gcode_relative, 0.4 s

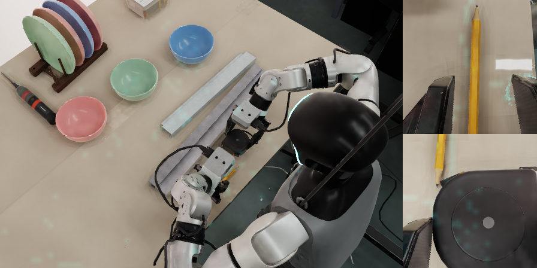R 244 -69 58, -2 65 -76, 100 6 3, 58. L 205 40 48, -1 -65 -76, -100 0 1, 31. Camera -67 399 1026, 35 -37 -86, -73 -68 0

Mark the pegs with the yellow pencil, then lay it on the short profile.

T1 G91 G1 X0.2 Y-0.5 Z0.1 A-0.1 B0.0 C0.0 S17.4
T2 G91 G1 X0.1 Y0.7 Z-0.5 A0.0 B0.0 C0.0 S30.3
